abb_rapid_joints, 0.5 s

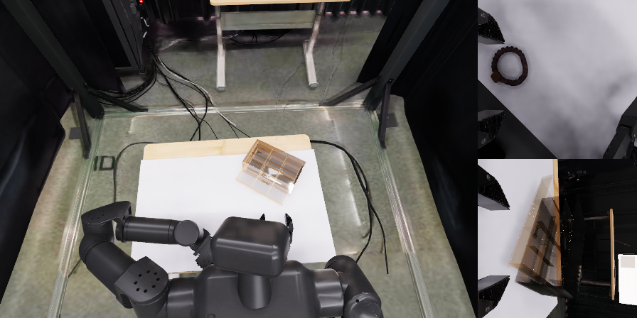R joints 41 -20 30 -127 -1 0 -38, 307 -122 81, 96 -4 -27, -4 -100 0, 53. L joints -66 51 -100 -145 130 34 80, 155 84 73, 11 -11 -99, -68 -73 1, 50. Camera -22 34 1206, 46 -2 -89, -5 -100 0
T_ROB_R: MoveAbsJ [41.0,-20.3,30.5,-127.4,-0.7,0.4,-38.4], vmax, fine, tool0;
T_ROB_R: g_MoveTo 53.1;
T_ROB_L: MoveAbsJ [-65.6,50.8,-100.2,-145.5,129.6,34.3,80.5], vmax, fine, tool0;
T_ROB_L: g_MoveTo 49.9;

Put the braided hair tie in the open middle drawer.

T_ROB_R: g_MoveTo 52.2;
T_ROB_L: MoveAbsJ [-63.4,48.1,-101.8,-142.2,126.1,33.8,79.7], vmax, fine, tool0;
T_ROB_L: g_MoveTo 24.4;
